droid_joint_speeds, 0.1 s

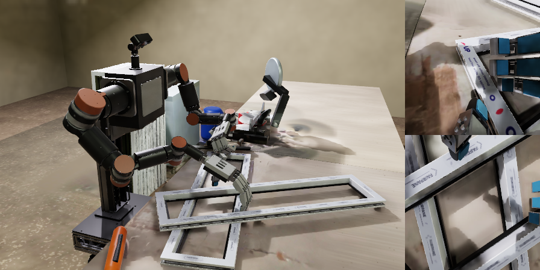R joints 143 -83 27 68 -12 -59 -114, 587 -318 82, -31 2 -95, -77 59 26, 140, tips -101 -34 150, -164 -200 127, -135 -219 125, -102 -233 125. L joints -106 -86 -96 77 -76 -95 -57, 445 213 33, 53 17 -83, 42 -90 9, 22, tips -99 70 132, -102 120 137, -60 110 119, -34 123 112. Camera 990 -1678 863, -32 88 -34, 94 34 0

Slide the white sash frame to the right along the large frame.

[0.01, 0.10, 0.06, -0.03, 0.03, 0.03, 0.00, 0.00, 0.000, 0.000, 0.000, 0.000, 0.000, 0.000, 0.000, 0.000, 0.000, 0.000, 0.000, 0.000, 0.00, 0.00, 0.00, 0.00, 0.00, 0.00, 0.00, 0.86, 0.000, 0.000, 0.000, 0.000, 0.000, 0.000, 0.000, 0.000, 0.000, 0.000, 0.000, 0.000]
